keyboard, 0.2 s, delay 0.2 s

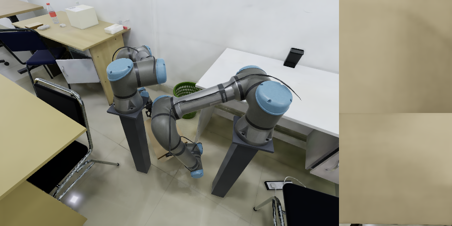R 36 1155 680, -7 89 45, 91 -13 39, 88. L -127 1180 1084, 44 80 -41, -88 30 -36, 88. Camera 1314, 0 72 70, 100 0 0

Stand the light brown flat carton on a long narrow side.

R> a1 r7 s10 i1 e1 l2 x1 L> d10 r3 s6 e1 l2
